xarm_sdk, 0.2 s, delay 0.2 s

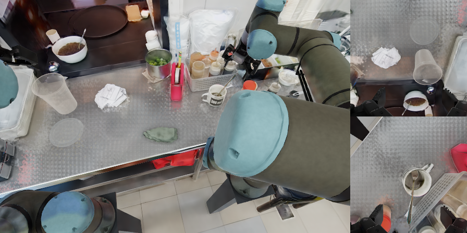R 400 -361 232, 14 3 -99, 76 63 13, 88. L 376 367 431, 49 -1 -87, 2 100 -1, 88. Camera -123 32 808, 52 -13 -84, -24 -97 0
right.set_servo_cartesian([400.2, -361.5, 232.2, 172.6, 3.7, 129.1])
right.set_gripper_position(850)
left.set_servo_cartesian([375.7, 366.7, 431.0, -179.6, 29.3, 179.0])
left.set_gripper_position(850)

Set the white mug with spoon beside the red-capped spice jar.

right.set_servo_cartesian([392.4, -343.8, 171.0, 178.0, 0.1, 113.9])
